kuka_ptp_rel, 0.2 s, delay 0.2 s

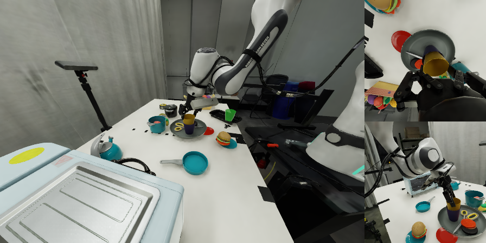R joints -25 23 5 -123 -37 159 74, 582 -222 121, 18 -27 -95, 87 50 2, 79. Camera 579 334 399, 6 -87 -49, -100 -7 0

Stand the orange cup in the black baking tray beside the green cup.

PTP_REL {A1 -0.75, A2 -2.12, A3 -0.25, A4 -0.47, A5 1.91, A6 -1.66, A7 -1.78}
GRIP(39.0)
